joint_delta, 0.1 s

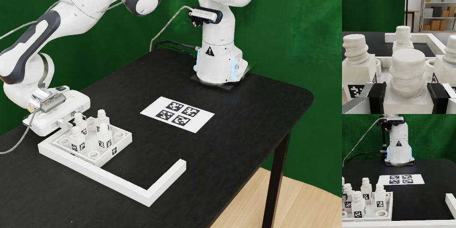R joints -20 67 -22 -78 74 65 70, 549 -170 64, 3 99 -12, 100 -3 1, 30. Camera 1278 619 770, -71 -45 -55, -54 84 0

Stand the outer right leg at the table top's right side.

R501500498503491505502470
